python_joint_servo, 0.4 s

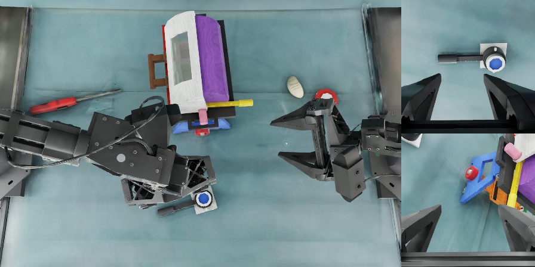R joints 8 -26 69 49 -18 -89, 6 -153 140, 12 85 -51, 70 29 65, 64. L joints -12 15 4 -1 69 -117, -83 54 122, 0 -1 -100, 28 -96 1, 48. Camera -155 2 783, 26 0 -97, 1 -100 0
right.servo_j([0.147, -0.460, 1.212, 0.847, -0.309, -1.553])
right.gripper.move(0.064)
left.servo_j([-0.201, 0.258, 0.070, -0.012, 1.208, -2.041])
left.gripper.move(0.048)

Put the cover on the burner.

right.servo_j([-0.146, -0.526, 1.169, 0.703, -0.009, -1.636])
right.gripper.move(0.065)
left.servo_j([-0.201, 0.257, 0.078, -0.012, 1.207, -2.041])
left.gripper.move(0.050)
